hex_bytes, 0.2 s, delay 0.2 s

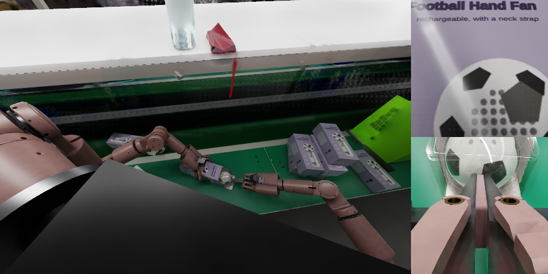R 139 637 223, -77 57 29, 35 0 94, 0. L 28 656 267, 66 72 -24, -34 0 -94, 78. Base. Head 19 53. Camera 681, 0 79 61, 100 1 0

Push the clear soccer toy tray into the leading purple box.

8097FD812800800800FFF80080080080080080016B800800800800800
